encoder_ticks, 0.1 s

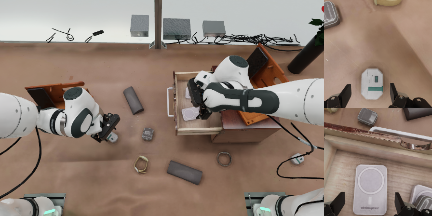R joints 27 9 8 -130 22 144 -84, 440 -180 152, -5 27 -96, 98 18 0, 86. L joints -20 11 -15 -146 -22 157 107, 354 241 53, -12 -20 -97, -85 52 0, 69. Camera 14 7 1021, 45 -3 -89, -1 -100 2
2350,2152,2138,574,2297,3681,1096,86,1825,2177,1878,383,1796,3837,3269,69

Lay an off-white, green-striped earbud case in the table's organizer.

2354,2188,2148,575,2299,3718,1103,86,1829,2246,1873,398,1794,3882,3299,69
